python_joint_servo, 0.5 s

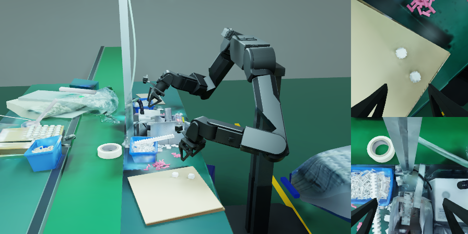R joints -23 33 33 -113 -24 -40 81, 447 -231 226, 59 1 -80, 0 -100 -1, 99. L joints -2 -37 -12 114 37 -23 -80, 306 235 126, 26 -22 -94, -73 -68 -4, 60. Camera 527 1781 877, -10 -93 -34, -99 11 0
right.servo_j([-0.397, 0.568, 0.577, -1.980, -0.426, -0.690, 1.407])
right.gripper.move(0.099)
left.servo_j([-0.043, -0.645, -0.217, 1.981, 0.644, -0.405, -1.389])
left.gripper.move(0.060)

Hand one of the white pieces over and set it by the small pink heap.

left.servo_j([0.015, -0.730, -0.386, 1.919, 0.677, -0.420, -1.380])
left.gripper.move(0.058)
